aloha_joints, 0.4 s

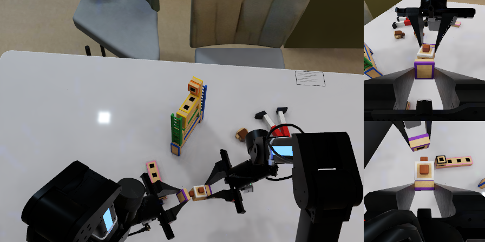R joints 4 122 62 -34 -44 79, 307 -101 131, -12 72 -68, 99 17 1, 31. L joints -32 119 27 62 28 -157, 284 -26 156, 38 -77 -51, -92 -38 -10, 31. Camera 6 -11 1023, 50 -2 -86, -4 -100 1
[-0.563, 2.082, 0.471, 1.079, 0.489, -2.734, 0.37, 0.069, 2.132, 1.084, -0.586, -0.765, 1.383, 0.37]

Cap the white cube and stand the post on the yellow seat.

[-0.599, 2.126, 0.500, 1.106, 0.449, -2.757, 0.00, 0.068, 2.132, 1.084, -0.586, -0.765, 1.383, 0.00]
